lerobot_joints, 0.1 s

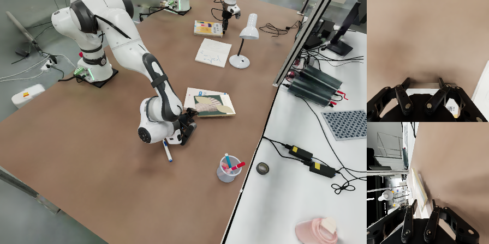R joints -21 50 -1 -95 70 108 -50, 653 -554 48, 25 85 -46, -16 -44 -89, 48. L joints -17 21 -1 -141 4 160 -44, 450 396 6, -1 0 -100, 40 -91 -1, 88. Camera 861 -1163 862, -24 54 -80, 88 47 6
{"right_j1.pos": -21.3, "right_j2.pos": 50.1, "right_j3.pos": -1.2, "right_j4.pos": -95.0, "right_j5.pos": 70.1, "right_j6.pos": 107.7, "right_j7.pos": -49.9, "right_grip.pos": 54, "left_j1.pos": -16.7, "left_j2.pos": 21.3, "left_j3.pos": -0.5, "left_j4.pos": -141.0, "left_j5.pos": 4.1, "left_j6.pos": 160.2, "left_j7.pos": -43.6, "left_grip.pos": 100}

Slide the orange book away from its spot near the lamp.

{"right_j1.pos": -20.8, "right_j2.pos": 51.0, "right_j3.pos": -0.7, "right_j4.pos": -94.5, "right_j5.pos": 71.3, "right_j6.pos": 109.7, "right_j7.pos": -51.4, "right_grip.pos": 54, "left_j1.pos": -18.7, "left_j2.pos": 20.2, "left_j3.pos": 0.2, "left_j4.pos": -143.8, "left_j5.pos": 3.8, "left_j6.pos": 162.4, "left_j7.pos": -48.1, "left_grip.pos": 100}
